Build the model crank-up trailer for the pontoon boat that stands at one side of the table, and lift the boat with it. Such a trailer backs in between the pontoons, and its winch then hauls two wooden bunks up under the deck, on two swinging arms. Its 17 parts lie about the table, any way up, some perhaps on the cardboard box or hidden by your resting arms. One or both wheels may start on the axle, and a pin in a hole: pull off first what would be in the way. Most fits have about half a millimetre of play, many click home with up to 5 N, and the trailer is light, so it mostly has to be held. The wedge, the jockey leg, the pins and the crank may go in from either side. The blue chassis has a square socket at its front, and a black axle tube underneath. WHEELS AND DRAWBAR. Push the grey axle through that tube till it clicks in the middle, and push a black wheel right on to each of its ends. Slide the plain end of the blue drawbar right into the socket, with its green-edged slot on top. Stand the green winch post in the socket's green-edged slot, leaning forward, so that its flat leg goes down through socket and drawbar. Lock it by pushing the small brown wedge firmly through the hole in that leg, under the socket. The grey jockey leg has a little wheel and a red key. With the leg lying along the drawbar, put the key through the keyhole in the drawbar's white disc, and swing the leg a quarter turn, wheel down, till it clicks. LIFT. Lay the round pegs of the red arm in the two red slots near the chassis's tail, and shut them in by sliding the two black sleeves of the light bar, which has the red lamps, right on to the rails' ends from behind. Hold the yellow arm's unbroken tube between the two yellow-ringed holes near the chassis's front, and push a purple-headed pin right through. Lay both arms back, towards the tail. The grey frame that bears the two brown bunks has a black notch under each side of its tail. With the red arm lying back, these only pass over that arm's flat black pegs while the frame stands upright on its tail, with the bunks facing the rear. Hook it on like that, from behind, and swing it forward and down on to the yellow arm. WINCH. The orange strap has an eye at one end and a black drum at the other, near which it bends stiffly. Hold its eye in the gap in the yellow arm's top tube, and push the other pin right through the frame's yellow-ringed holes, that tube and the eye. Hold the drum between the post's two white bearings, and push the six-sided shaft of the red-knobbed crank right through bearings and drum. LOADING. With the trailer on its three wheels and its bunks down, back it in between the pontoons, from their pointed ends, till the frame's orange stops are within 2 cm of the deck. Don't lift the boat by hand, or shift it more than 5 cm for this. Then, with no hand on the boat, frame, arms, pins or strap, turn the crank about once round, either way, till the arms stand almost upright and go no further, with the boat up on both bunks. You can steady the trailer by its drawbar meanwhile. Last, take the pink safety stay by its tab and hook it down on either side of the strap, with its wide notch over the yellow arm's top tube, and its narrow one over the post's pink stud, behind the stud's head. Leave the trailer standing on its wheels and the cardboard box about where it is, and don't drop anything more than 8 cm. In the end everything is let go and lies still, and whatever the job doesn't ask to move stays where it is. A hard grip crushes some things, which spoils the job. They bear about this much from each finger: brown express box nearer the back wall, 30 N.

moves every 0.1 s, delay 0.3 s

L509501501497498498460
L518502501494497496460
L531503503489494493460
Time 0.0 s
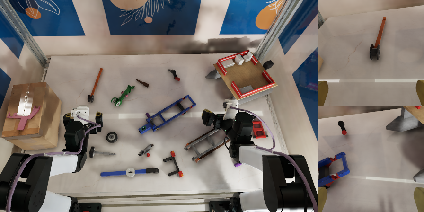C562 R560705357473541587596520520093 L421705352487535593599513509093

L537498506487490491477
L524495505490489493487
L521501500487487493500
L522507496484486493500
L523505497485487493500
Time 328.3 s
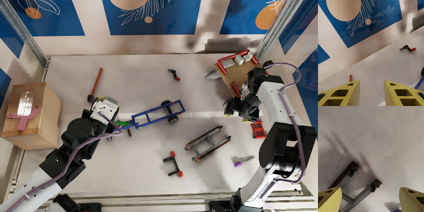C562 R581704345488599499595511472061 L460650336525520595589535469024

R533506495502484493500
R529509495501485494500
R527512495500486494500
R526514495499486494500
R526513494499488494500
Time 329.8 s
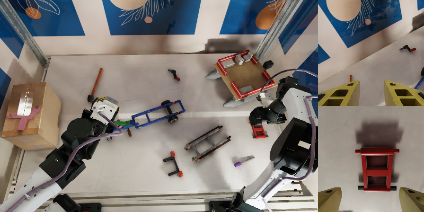C562 R608711342496600501600504508061 L460650336525520595589535469024

R506504496499498497500
R505504495499499497500
R505504496499499497500
R504503496
R504500498
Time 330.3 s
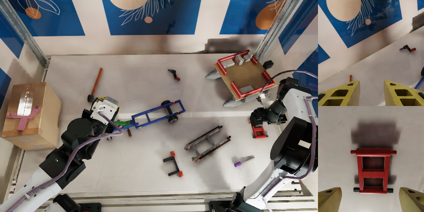C562 R609712342497600501599503510061 L460650336525520595589535469024

R502499499
hold
hold
R499498500
R499498500
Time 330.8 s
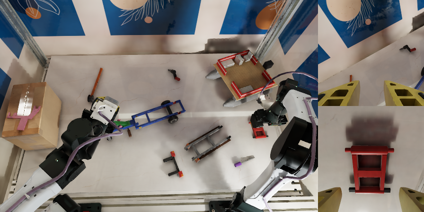C562 R610714341499600500599501511061 L460650336525520595589535469024

R499498500
R500498501
R500497501
R500497501
R500497501
R500505501
R499512500
R499512500
R500514500
R501514502
R500516502
R500515501
R500512502
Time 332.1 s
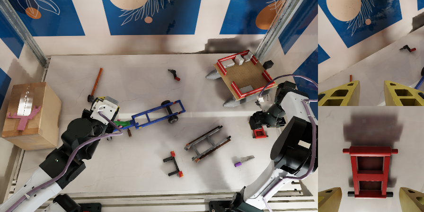C562 R610717340500600500599500511061 L460650336525520595589535469024

R500513501
R500515500
R499518499
R499519498
R499516499
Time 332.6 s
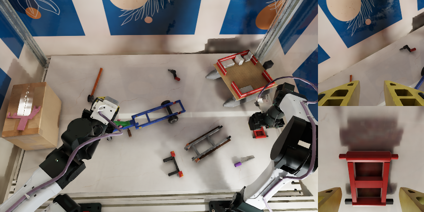C562 R610719341501600502599499511061 L460650336525520595589535469024

R499514499
R499512499
R499512498497500501500
R499512498497500501500
R499510498
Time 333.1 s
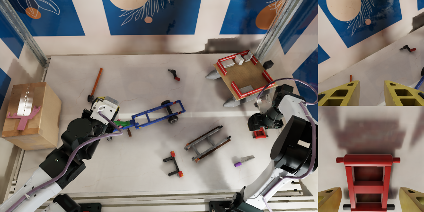C562 R610721341501600502599499511061 L460650336525520595589535469024

R499506498
hold
hold
hold
hold
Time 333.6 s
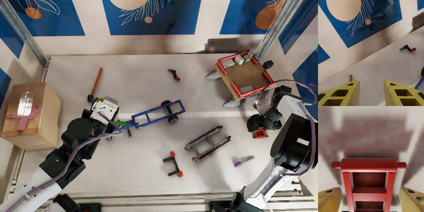C562 R610724341500600500599500511061 L460650336525520595589535469024

R500500500500500500460
R500500500500500500460
R500500500500500500460
R500499500500500500460
R500500500500500500460
R500492500
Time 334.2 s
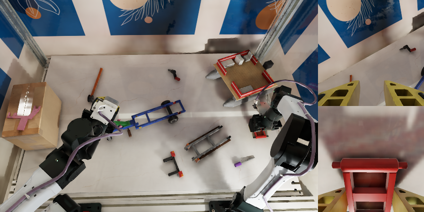C562 R610724341500600500599500511044 L460650336525520595589535469024

R500484500
R500478500
R500472500
R501473502
R501476502
R501479501
R501480501
